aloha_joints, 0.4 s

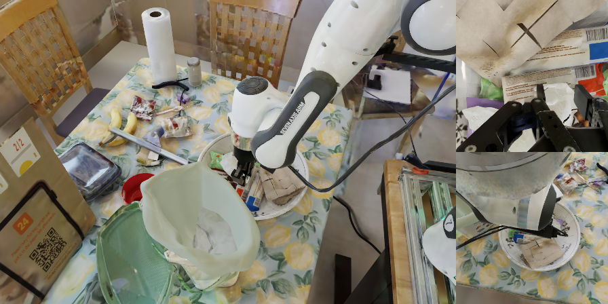R joints -22 35 5 -126 -8 161 5, 520 -153 55, 0 0 -100, 28 96 0, 39. Camera 441 465 902, 13 -63 -76, -98 -21 0
[-0.388, 0.607, 0.082, -2.196, -0.137, 2.818, 0.087, 0.43]

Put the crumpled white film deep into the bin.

[-0.400, 0.470, 0.111, -2.235, -0.115, 2.721, 0.082, 0.38]
